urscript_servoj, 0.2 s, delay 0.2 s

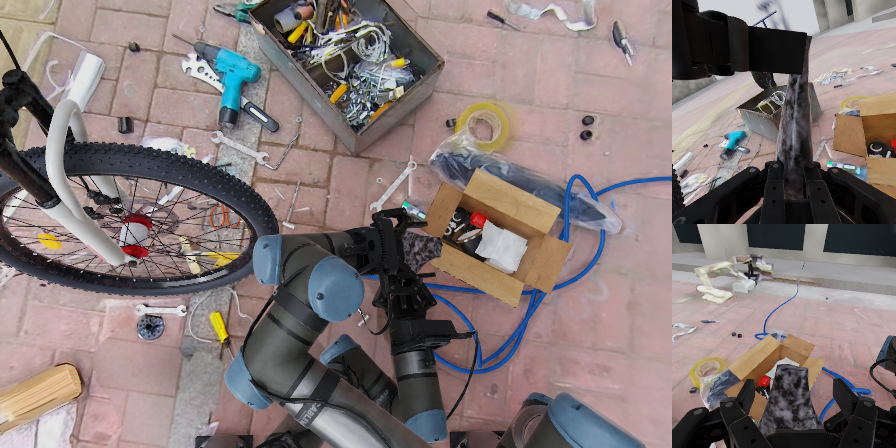R joints -37 -111 -72 -141 55 153, 485 -136 345, 6 -88 -47, -99 -10 6, 87. L joints -137 -113 -120 25 139 2, 461 -95 250, 95 6 -30, -7 -92 -39, 17. Camera 424 33 1199, 13 0 -99, -2 -100 0
servoj([-0.6403, -1.9324, -1.2567, -2.4524, 0.9527, 2.6723]) # right
rq_move(1) # right
servoj([-2.3955, -1.9787, -2.0955, 0.4330, 2.4189, 0.0405]) # left
rq_move(206) # left

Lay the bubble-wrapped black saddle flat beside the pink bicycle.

servoj([-0.6307, -1.9571, -1.1344, -2.5550, 0.9614, 2.6801]) # right
servoj([-2.3967, -1.9787, -2.0941, 0.4313, 2.4200, 0.0397]) # left
rq_move(255) # left
